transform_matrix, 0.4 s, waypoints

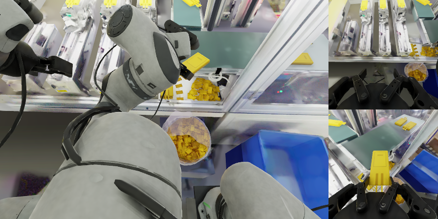R 467 -91 261, 37 -48 -80, -76 -65 4, 68. L 349 290 381, 46 1 -89, -3 -100 -3, 88. Camera 49 0 719, 48 -3 -88, -2 -100 2
right matrix: 0.536 -0.761 0.366 0.467 -0.590 -0.648 -0.482 -0.091 0.604 0.043 -0.796 0.261; gripper: 0.068
left matrix: 0.886 -0.029 0.463 0.349 -0.040 -0.999 0.013 0.290 0.463 -0.030 -0.886 0.381; gripper: 0.088

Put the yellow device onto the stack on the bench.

right matrix: 0.630 -0.614 0.476 0.421 -0.488 -0.789 -0.372 -0.049 0.604 0.002 -0.797 0.261; gripper: 0.055
